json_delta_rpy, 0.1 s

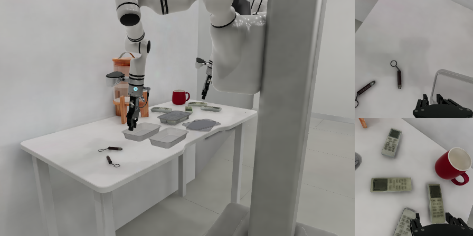R 394 -455 82, 30 -3 -95, 50 -85 18, 62. L 348 232 76, 16 -1 -99, 34 -94 7, 26. Camera -394 1014 425, 53 -80 -28, -83 -56 0

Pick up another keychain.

{"right": {"position": {"x": 1.5, "y": -8.0, "z": 0.1}, "rotation": {"roll": -0.6, "pitch": -0.7, "yaw": 1.1}}, "left": {"position": {"x": -2.0, "y": 20.2, "z": -8.0}, "rotation": {"roll": 1.0, "pitch": 0.0, "yaw": 1.3}, "grip": 0.40}}
